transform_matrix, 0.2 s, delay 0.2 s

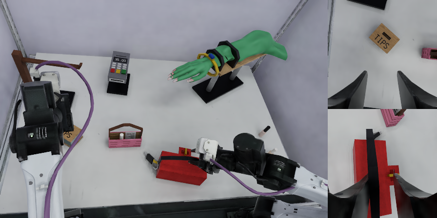R 177 -56 178, 42 76 -50, 90 -29 32, 34. L 272 353 242, 75 10 -65, 14 -99 1, 46. Camera -118 200 859, 56 -21 -80, -11 -98 18
right matrix: -0.099 0.901 0.422 0.177 0.584 -0.291 0.758 -0.056 0.806 0.321 -0.497 0.178; gripper: 0.034
left matrix: 0.641 0.142 0.754 0.272 0.099 -0.990 0.102 0.353 0.761 0.009 -0.649 0.242; gripper: 0.046

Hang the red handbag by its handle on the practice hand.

right matrix: 0.115 0.970 0.214 0.188 0.501 -0.243 0.830 -0.056 0.858 0.012 -0.514 0.190
left matrix: 0.642 0.142 0.753 0.271 0.100 -0.990 0.102 0.353 0.760 0.009 -0.650 0.242
